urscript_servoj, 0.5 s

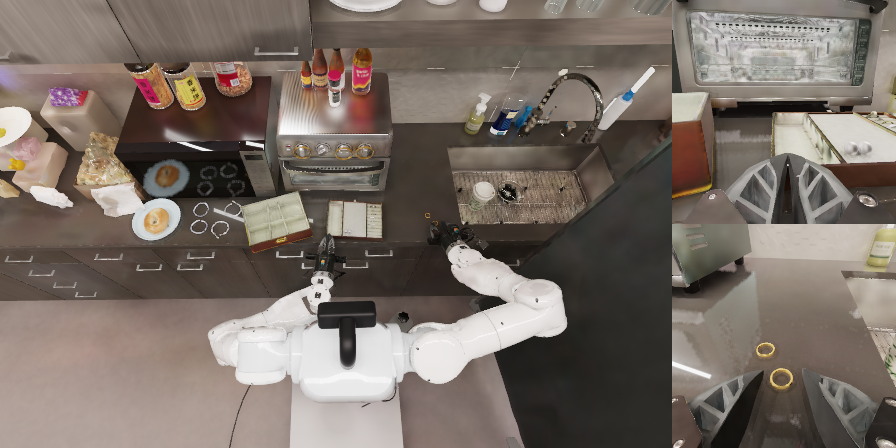R joints 25 -18 -72 -99 97 -22 -9, 514 -370 23, 87 15 -47, 16 -99 -1, 33. L joints 75 -55 -23 -105 -31 -9 55, 462 48 29, 99 -13 -6, -13 -99 0, 0. Camera -128 20 1253, 47 0 -88, -1 -100 -1
servoj([0.4342, -0.3154, -1.2515, -1.7331, 1.6882, -0.3810, -0.1552]) # right
rq_move(145) # right
servoj([1.3026, -0.9581, -0.4062, -1.8408, -0.5406, -0.1571, 0.9567]) # left
rq_move(255) # left

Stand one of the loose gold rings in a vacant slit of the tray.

servoj([0.3337, -0.3790, -1.2161, -1.6775, 1.7251, -0.4381, -0.1395]) # right
rq_move(204) # right
